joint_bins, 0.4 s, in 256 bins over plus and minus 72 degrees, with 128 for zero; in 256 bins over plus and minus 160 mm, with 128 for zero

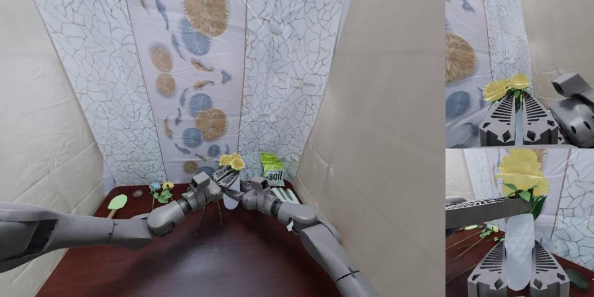R joints -78 -14 -10 -107 6 -18 28, 451 -8 120, 74 63 -25, 65 -76 0, 74. L joints 19 52 104 -90 -44 -48 15, 433 -26 224, 65 -75 12, -74 -66 -15, 16. Base. Camera -118 26 647, 87 1 -50, 0 -100 -1

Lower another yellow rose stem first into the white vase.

128 128 128 128 128 128 128 147 128 129 128 127 128 129 129 37 128 128 128
